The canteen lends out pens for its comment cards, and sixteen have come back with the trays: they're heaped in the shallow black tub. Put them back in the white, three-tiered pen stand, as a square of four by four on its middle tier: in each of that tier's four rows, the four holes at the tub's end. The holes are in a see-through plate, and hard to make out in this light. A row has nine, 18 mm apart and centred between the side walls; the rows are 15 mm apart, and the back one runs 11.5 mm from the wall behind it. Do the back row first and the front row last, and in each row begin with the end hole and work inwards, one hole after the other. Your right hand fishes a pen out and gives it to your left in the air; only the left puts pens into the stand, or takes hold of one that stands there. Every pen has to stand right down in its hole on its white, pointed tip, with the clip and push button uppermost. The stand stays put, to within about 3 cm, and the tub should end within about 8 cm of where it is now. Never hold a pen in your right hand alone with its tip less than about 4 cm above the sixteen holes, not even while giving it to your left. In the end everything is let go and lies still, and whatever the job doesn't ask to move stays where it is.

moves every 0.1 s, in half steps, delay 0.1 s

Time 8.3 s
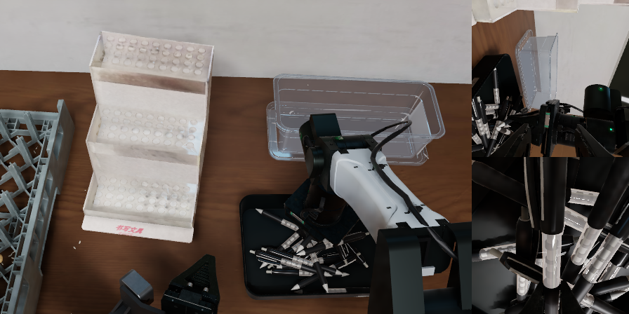C557 R548701343505600503578498437009 L505677318530517594500402518029

R456390496514406499491
R449414483506380496491
R445426477502364496491
R443428477502356498491
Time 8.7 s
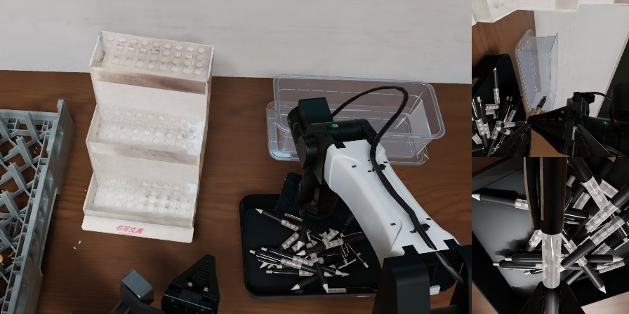C557 R541692339505600502598496483009 L505677318530517594500402518029

R443426479504352500491
R439428483504350502491
R437432483504348504491
R433438484504348506491
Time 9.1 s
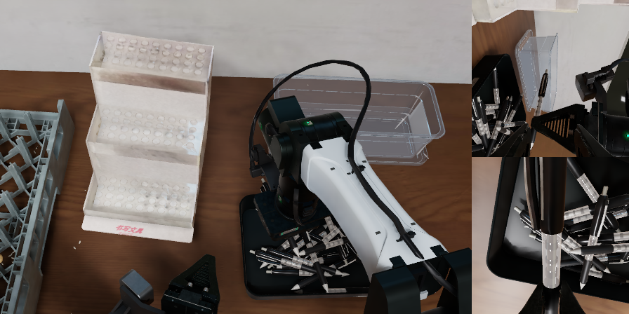C557 R532687335505600499584496554009 L505677318530517594500402518029

R431446482502348506491
R431452484500352508491
R433458484498358508491
R447470489496386508491
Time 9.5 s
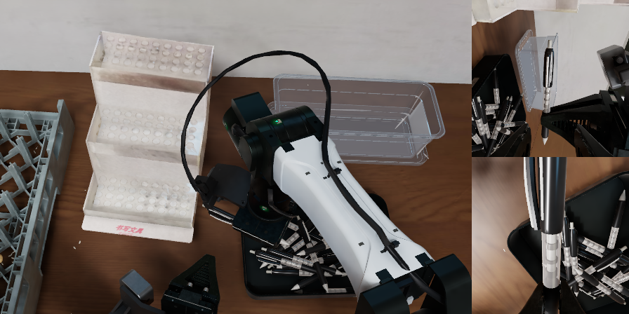C557 R523682333504600500535498594009 L505677318530517594500402518029

R458480490496410506491
R476486495498444506491
R484484495500466508491
R490484497500482508491
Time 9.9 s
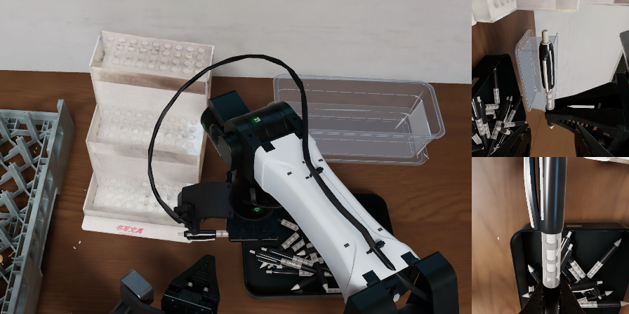C557 R518681331504600499494501600009 L505677318530517594500402518029

R490484497500490508491
R490484497500494506491
R490484497500496506491
R492486500500498506491
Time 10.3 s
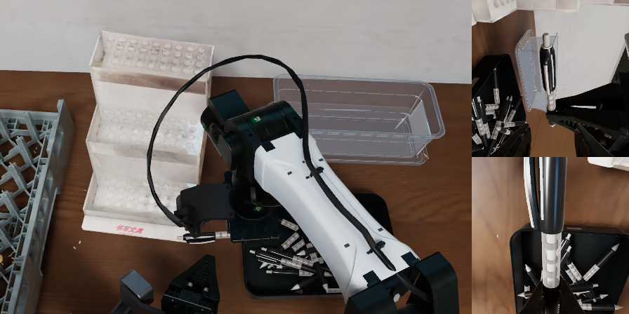C557 R518680331503600499488501599009 L505677318530517594500402518029

R494490498
R498494498
hold
hold
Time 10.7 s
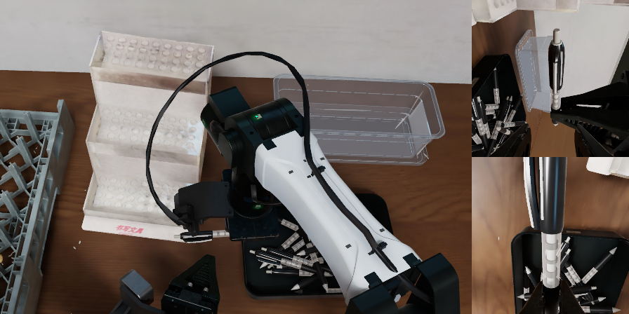C557 R517679331501600498488502599009 L505677318530517594500402518029

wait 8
L510502529500500498500
L521504559500502496500
L521500553
L522482531504504494500
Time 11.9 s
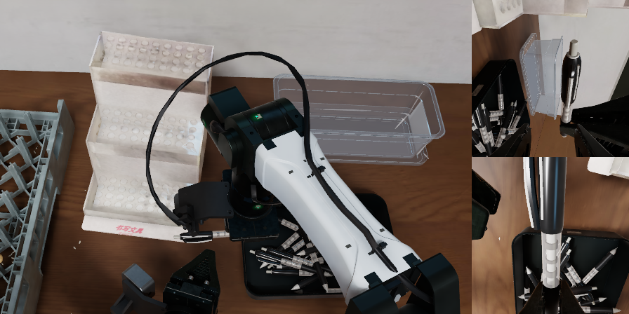C557 R517679331501600498488502599009 L505681324529519594501402520029

L519476511504504494500
L516478509504502494500
L514478509504500494500
L512480509
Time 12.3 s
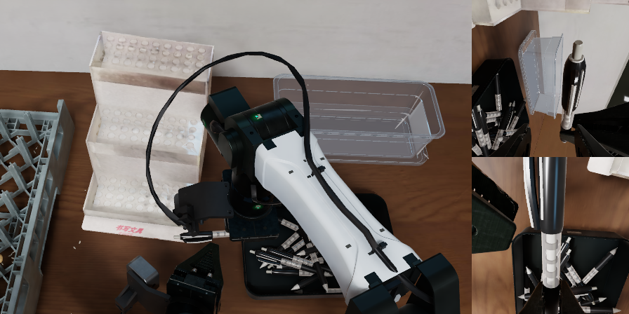C557 R517679331501600498488502599009 L507680324531519593500402520029

L508482508
L504490504
L505498514
L507502524
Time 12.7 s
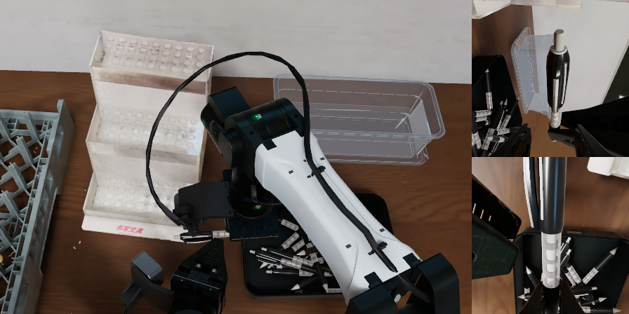C557 R517679331501600498488502599009 L508678325531517594498402518029

L508504528
L509504526
L507502516
L504500508
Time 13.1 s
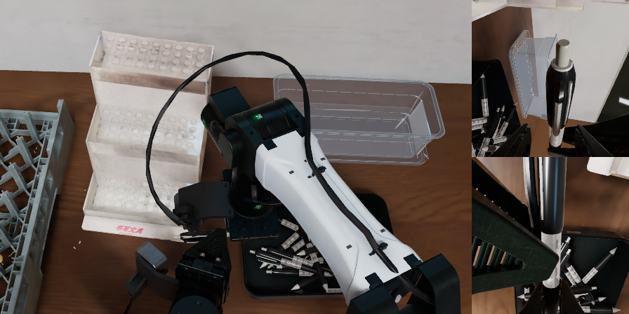C557 R517679331501600498488502599009 L509679330530517594498402518029

hold
hold
L502498500500500500471
L500498500500500500471
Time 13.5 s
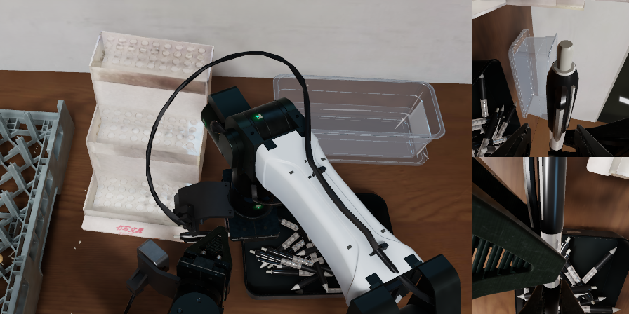C557 R517679331501600498488502599009 L509679330531517594498402518019

L500500500500500500492
L500502500500500500492
L500500500500500500492
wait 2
R500500500500500500515
R500500500500500500515
R500502502500500500512
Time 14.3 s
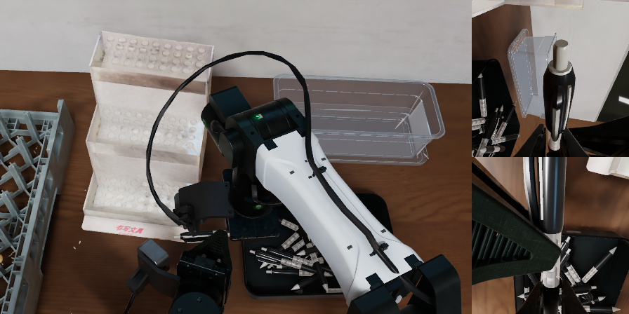C557 R517679331501600498488502599017 L509678330531516594498402518009

R500500500
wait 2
R500488500504500502500
R500476498508500504500
R512460497516514509500 L488500497
R524452495521526511500 L478500493
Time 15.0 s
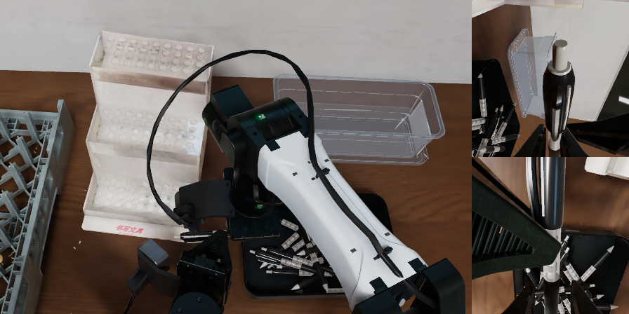C557 R517677331499600501488499599023 L509678330531516594498402518009

R549476491521560513510 L456488498503506516492
R571504492519588517510 L436476501506510532492
R589532489511614521505 L431444518517522561492
R597544487509628525500 L440426531523532585492
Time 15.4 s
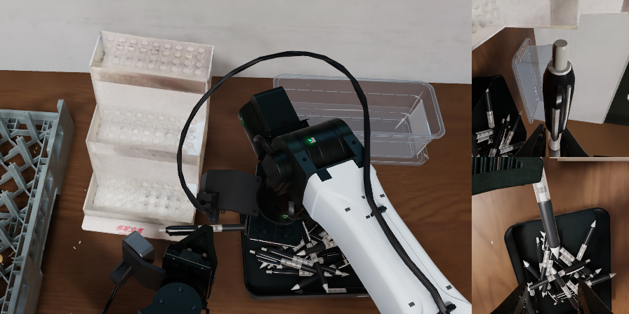C557 R525670331492598519518483597032 L502677332530519593508402518009

R599548487508634530500 L456420536532546606492
R599548487508636536500 L474406541542556614492
R595548489508632540500 L484394543550564619492
R589548489508626542500 L486392541554568621492
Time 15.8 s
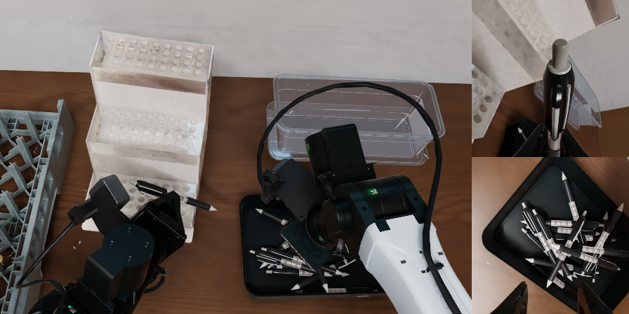C557 R541675330493594534577484562033 L490668341533529590558419505009

R565542487504600536500 L488398545558572621492
R547536486500576530500 L491400552560574617492
R525528491497546518500 L502414568555566599492
R512524493495526510500 L515438585548558583492
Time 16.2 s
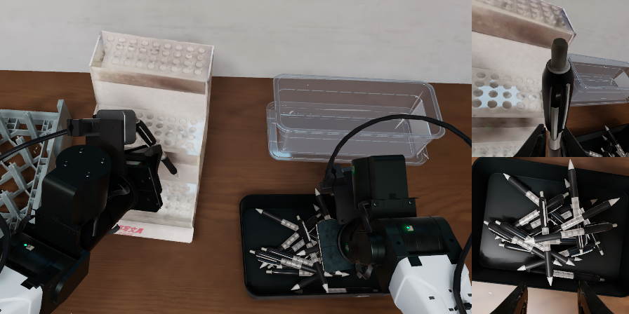C557 R552679329497590542599497513033 L484651354544533584589473464009

R502520494496512506500 L533480586531542558492
R502520494496506504500 L546500583518528535492
R502520494496504502500 L557514565511518519492
R502520494 L561518553506510508492
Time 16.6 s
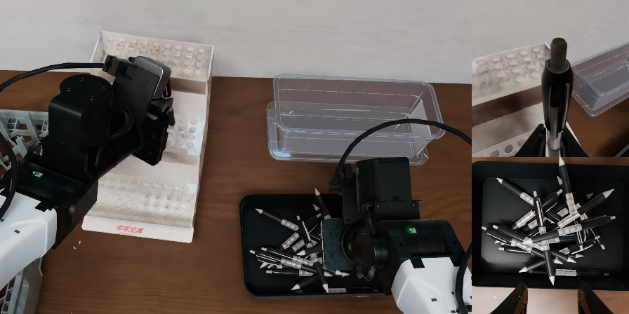C557 R553679329497591542600499509033 L488650368549535580586498448009

R500516496 L550516535504506504492
R500510498 L547506523
R500508500 L527494511
R500506500 L518488507
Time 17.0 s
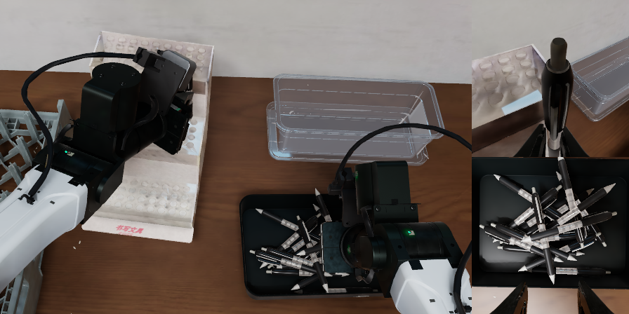C557 R553681328497591542600500508033 L495655375551536578583500445009

R500504500 L512488503
R498504500 L510490501
R498504500 L510492501
R498504500 L510494501
